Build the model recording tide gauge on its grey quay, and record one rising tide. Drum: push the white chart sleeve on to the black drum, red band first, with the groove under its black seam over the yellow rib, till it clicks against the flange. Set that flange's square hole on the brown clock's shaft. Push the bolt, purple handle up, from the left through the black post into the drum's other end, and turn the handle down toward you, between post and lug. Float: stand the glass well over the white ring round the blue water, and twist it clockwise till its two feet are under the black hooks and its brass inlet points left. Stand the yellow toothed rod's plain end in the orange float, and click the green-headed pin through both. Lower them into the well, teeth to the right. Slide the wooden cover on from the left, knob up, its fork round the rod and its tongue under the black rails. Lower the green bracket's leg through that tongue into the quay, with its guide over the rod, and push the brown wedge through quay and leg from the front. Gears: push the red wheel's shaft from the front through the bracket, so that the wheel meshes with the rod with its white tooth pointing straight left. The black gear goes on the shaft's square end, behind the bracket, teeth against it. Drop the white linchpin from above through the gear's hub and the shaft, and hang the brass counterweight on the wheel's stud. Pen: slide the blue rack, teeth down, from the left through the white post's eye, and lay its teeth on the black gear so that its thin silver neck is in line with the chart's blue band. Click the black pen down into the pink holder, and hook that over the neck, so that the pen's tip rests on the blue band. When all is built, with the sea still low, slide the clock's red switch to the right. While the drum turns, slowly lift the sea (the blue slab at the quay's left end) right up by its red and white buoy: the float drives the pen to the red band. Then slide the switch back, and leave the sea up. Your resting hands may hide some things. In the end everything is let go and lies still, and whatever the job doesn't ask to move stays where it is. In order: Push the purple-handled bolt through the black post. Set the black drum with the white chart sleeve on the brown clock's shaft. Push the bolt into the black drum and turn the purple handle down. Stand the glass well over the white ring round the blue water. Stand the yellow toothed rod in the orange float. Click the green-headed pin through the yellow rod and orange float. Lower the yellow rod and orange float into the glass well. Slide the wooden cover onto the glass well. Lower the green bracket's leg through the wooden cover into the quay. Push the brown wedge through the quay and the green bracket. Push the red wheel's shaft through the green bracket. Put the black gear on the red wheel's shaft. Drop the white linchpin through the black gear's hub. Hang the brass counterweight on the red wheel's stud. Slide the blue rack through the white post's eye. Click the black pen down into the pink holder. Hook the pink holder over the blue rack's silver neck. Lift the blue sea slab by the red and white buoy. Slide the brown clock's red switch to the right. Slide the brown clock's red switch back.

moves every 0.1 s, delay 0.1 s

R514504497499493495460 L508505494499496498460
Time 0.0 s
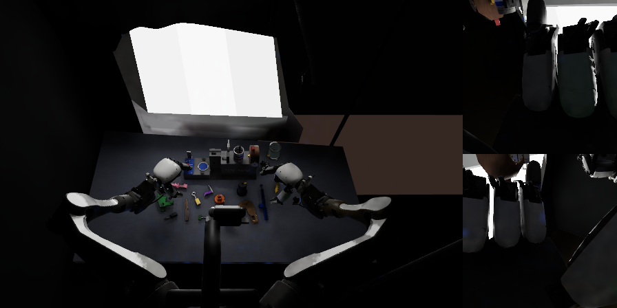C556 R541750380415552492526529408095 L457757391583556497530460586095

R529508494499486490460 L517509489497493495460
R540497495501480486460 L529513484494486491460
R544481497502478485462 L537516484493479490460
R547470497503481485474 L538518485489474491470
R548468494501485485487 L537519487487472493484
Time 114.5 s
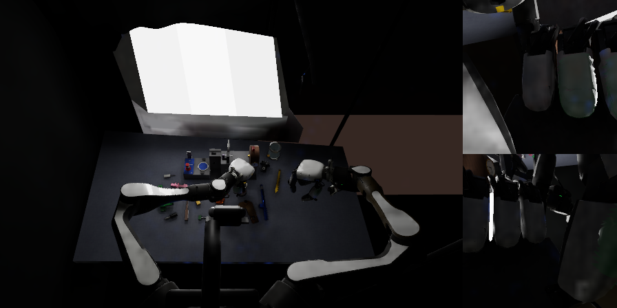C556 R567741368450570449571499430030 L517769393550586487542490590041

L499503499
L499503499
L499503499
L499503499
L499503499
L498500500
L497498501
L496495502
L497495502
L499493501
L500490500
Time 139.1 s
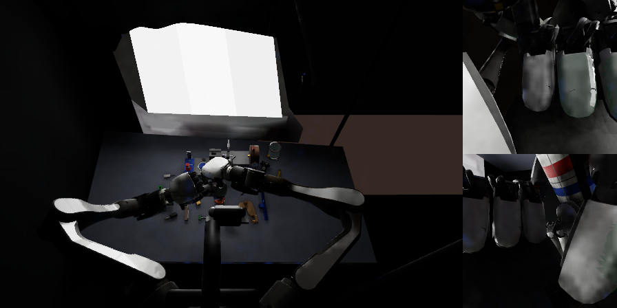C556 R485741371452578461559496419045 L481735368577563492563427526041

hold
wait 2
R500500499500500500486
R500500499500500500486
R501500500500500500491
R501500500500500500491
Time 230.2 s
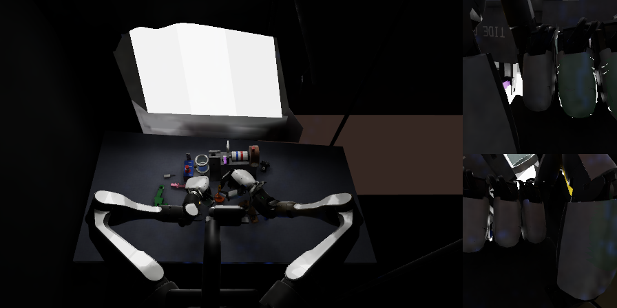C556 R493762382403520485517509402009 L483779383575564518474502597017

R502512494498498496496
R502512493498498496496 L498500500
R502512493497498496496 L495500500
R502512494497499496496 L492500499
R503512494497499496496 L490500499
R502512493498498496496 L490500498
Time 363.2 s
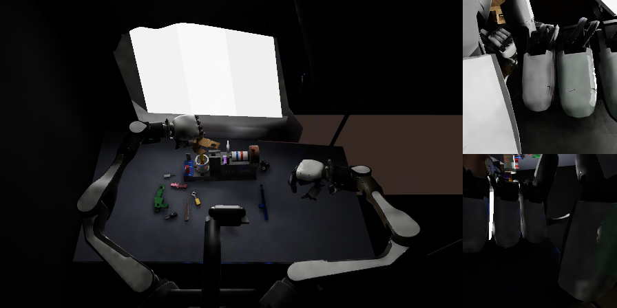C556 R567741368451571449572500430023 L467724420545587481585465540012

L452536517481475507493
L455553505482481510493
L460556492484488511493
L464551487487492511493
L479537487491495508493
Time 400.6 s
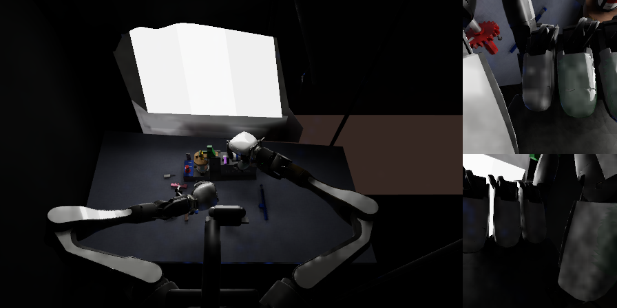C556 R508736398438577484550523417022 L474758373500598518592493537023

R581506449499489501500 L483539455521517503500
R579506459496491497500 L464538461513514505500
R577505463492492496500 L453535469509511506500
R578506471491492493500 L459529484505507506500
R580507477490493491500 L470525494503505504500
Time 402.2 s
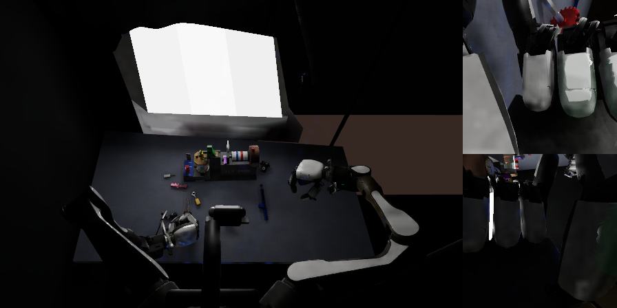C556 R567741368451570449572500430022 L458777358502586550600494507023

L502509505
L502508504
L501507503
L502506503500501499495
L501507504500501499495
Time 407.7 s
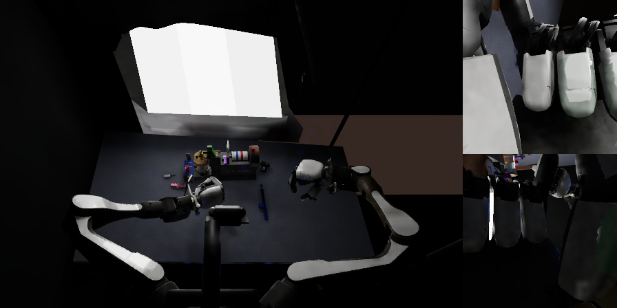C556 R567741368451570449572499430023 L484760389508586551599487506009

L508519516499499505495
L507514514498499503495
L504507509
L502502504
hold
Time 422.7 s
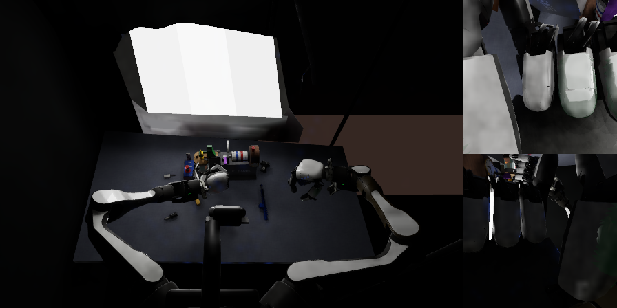C556 R567741368451570449572499430023 L486768407502589546599494508009

L497498502
L497499502
L497499502
L497499502
L498499501
L498499501
L498500501
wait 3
L501500501
L504499502
L503499503
L503500504
L503500503
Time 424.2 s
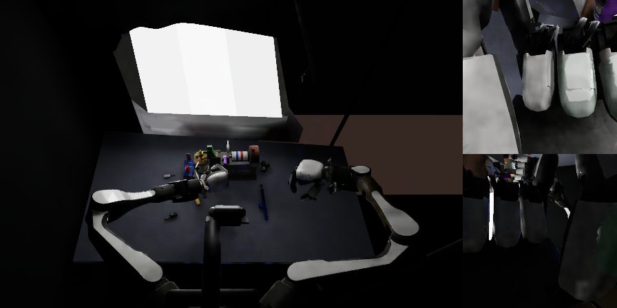C556 R567741368451570449572499430023 L486767407502589546599494508009

L503500502
L503500502
L503500501
L503500501
L503500501
L503500502
L503500501
L503501499500500499514
L503503498
L505502498499500500516
L507503497498501500512
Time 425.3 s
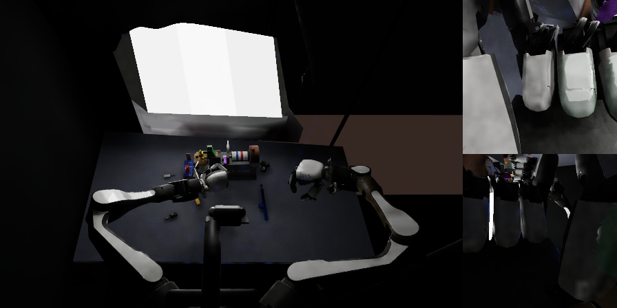C556 R567741368451570449572499430023 L486767409501588548599494509012

L510504494498502499510
L510505492498502498507
L511505492498502498505
L511505491497502498505
L511505491497502498500
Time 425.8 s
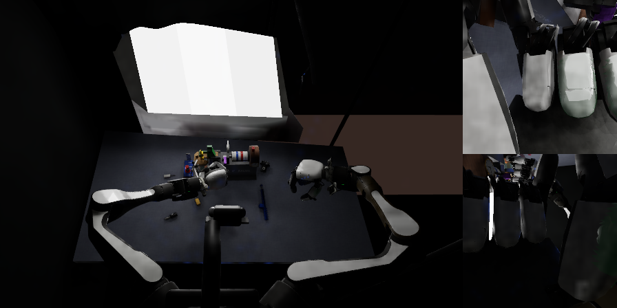C556 R567741368451570449572499430023 L485766410500587549599495510019

L508503493
L505503495
L504502496
L502501498
hold
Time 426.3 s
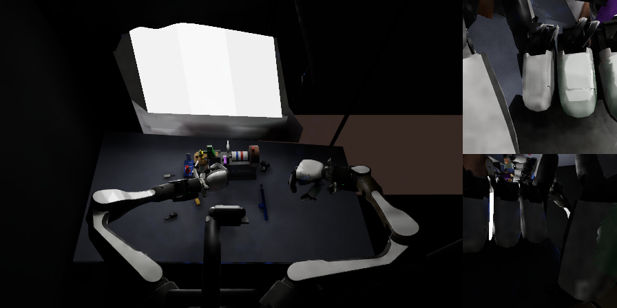C556 R567741368451570449572499430023 L486767409501588548599494509020

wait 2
L499486494
L497472487501499500500
L514475482495495502500
L524488483488490504500
L537506484484485509500
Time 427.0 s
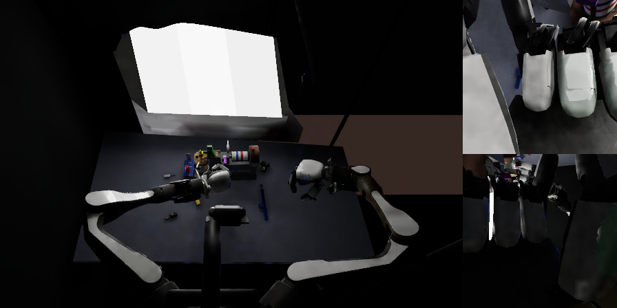C556 R567741368451570449572499430023 L488762403496591541599497515020

L551519480479483512500
L557517468478482518500
L558512456477481520500
L553500442480482524500
L548491433482483527500
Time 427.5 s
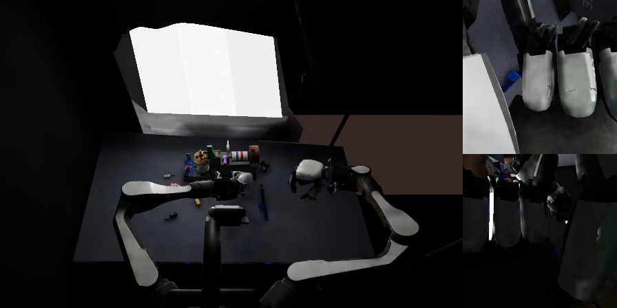C556 R567741368451570449572499430023 L503769389462592497582535545020

L536489436486486526500
L527490442490489523500
L511502457493493517500
L498512470496496512500
L494512485498498506500
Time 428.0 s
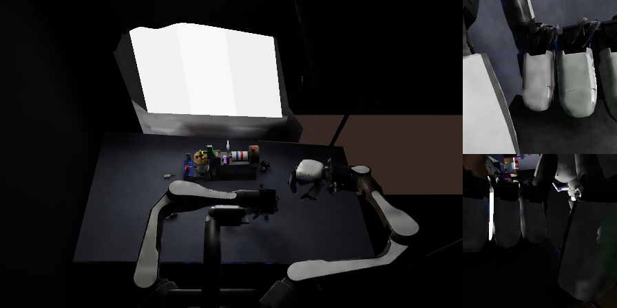C556 R567741368451570449572499430023 L514767363436570470552569550020

L496506495499499503500
hold
L500499502
L500499502
L499499502
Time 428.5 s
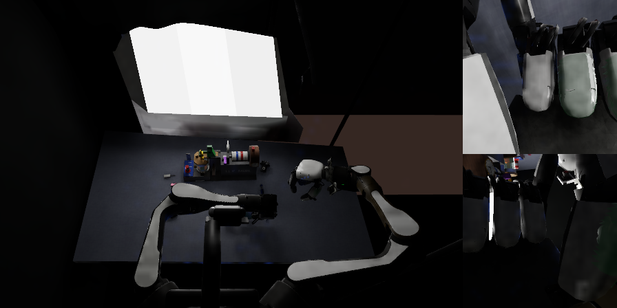C556 R567741368451570449572499430023 L512770360433567467548572550020

L499499502
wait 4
L496504500500500500506
L492507499500500500506
L491509498500500500506
L492507498499500500505
L494506498499500500505
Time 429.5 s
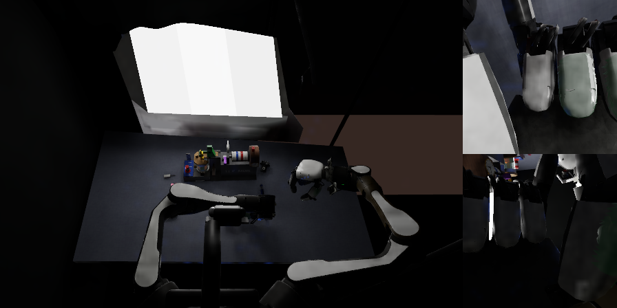C556 R567741368451570449572499430023 L510771360434567467548572550022

L495506498
L494506497
L493507496499500500496
L493507497
L495505498
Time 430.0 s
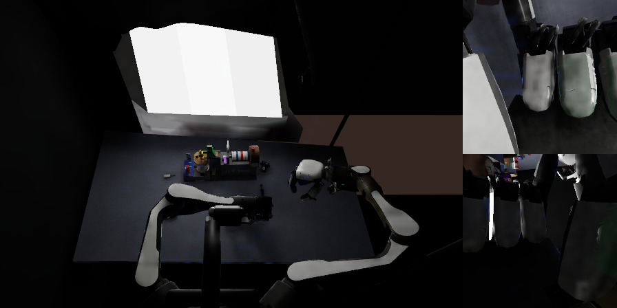C556 R567741368451570449572499430023 L507774360434567467548572550023

L498503499500501500491
L499502499500501500491
L500502499500501500494
L500501499
L499501499
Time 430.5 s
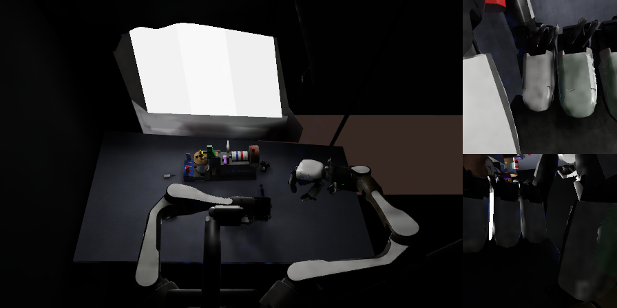C556 R567741368451570449572499430023 L507774360434567467548572550016

L500501498
L500501499
L500501500500500500486
L500500500500500500486
L500500500500500500489
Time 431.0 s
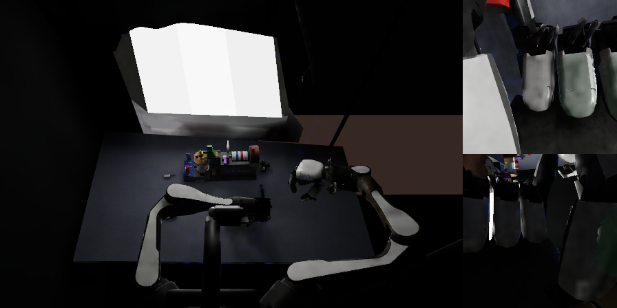C556 R567741368451570449572499430023 L507775359434567467548572550015

L500500500500500500489
L500500500500500500489
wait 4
L500487503500503500490
L500473506500506499490
L497471521504519497490
L493474537508532495490
L485477541510536495490
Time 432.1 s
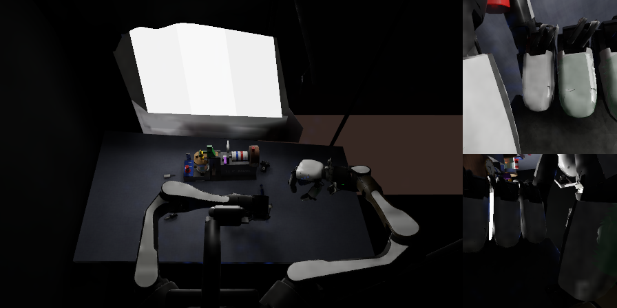C556 R567741368451570449572499430023 L507767364429569484560570539015

L478477541511536496490
L470475539514535498490
L465473537516533499490
L457472532517528501490
L451473529518523502490
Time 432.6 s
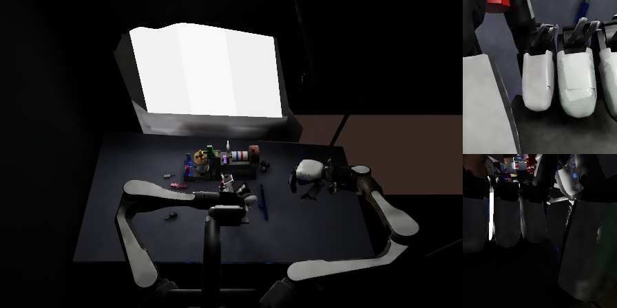C556 R567741368451570449572499430023 L501755383443567548578563504015

L452478523516515504490
L454483518512508504490
L466489516507503503490
L475494515504500502490
L488496510
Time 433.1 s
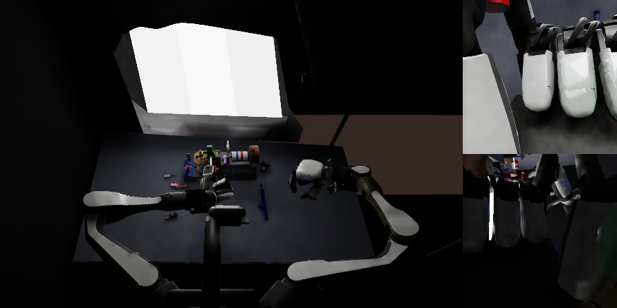C556 R567741368451570449572499430023 L485747392454551573574567500015

L494498505
L498499502
L499499502
L500499502
hold
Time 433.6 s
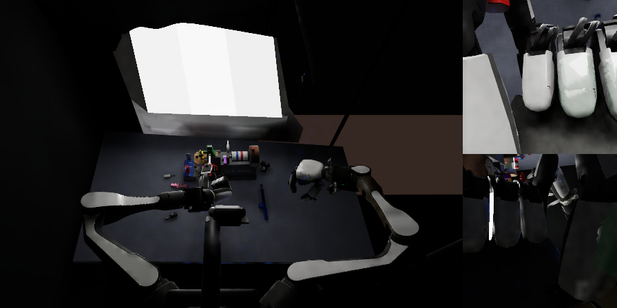C556 R567741368451570449572499430023 L484747394455550574574567500015

hold
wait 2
L500497502
L500495504501501499490
L501496504
L501498503
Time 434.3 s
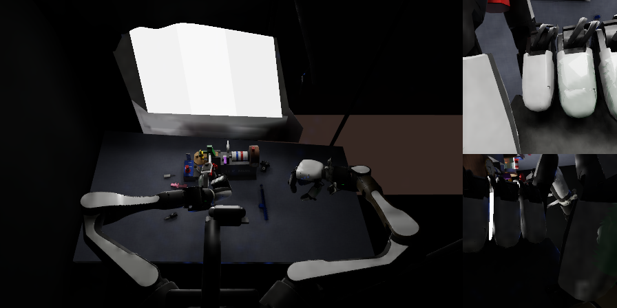C556 R567741368451570449572499430023 L484746394455550574574567500015

L503499502
L503499502
L502499503
L501499505
L500498508
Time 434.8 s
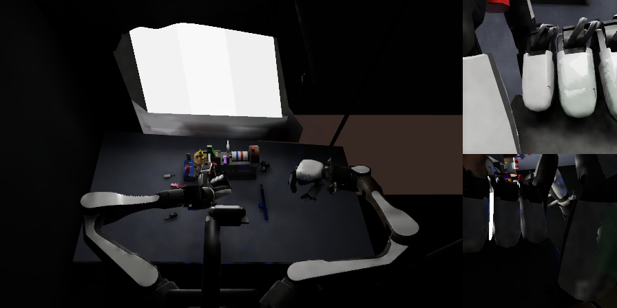C556 R567741368451570449572499430023 L483746396455550574574567500015

L500498509
L500498509
L500498509
L500499509
L500499509
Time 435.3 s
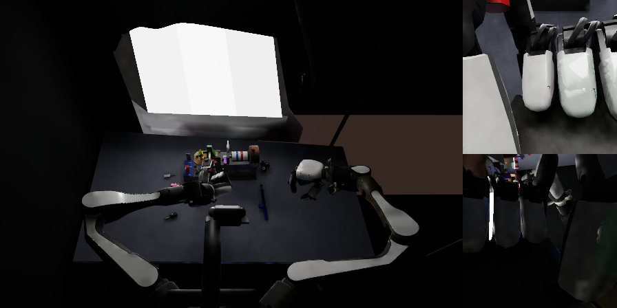C556 R567741368451570449572499430023 L483746399455550574574567500015

L500498509
L500498509
L500498509
L500499509
L500498508
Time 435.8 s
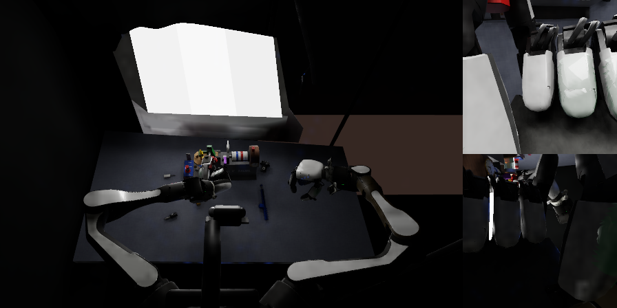C556 R567741368451570449572499430023 L483746403455550574574567500015

L500499508
L500498509
L500498509
L500498509
L500498509
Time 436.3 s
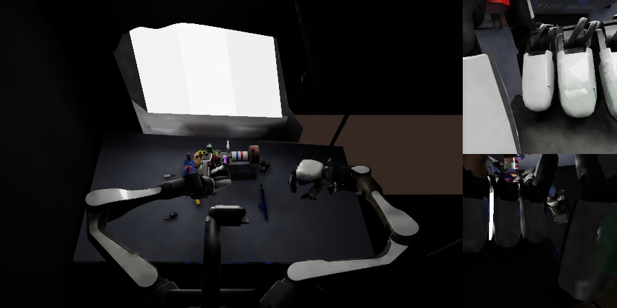C556 R567741368451570449572499430023 L483746406455550574574567500015

L500499509
L500499509
L500499509
L500498508
L500498507
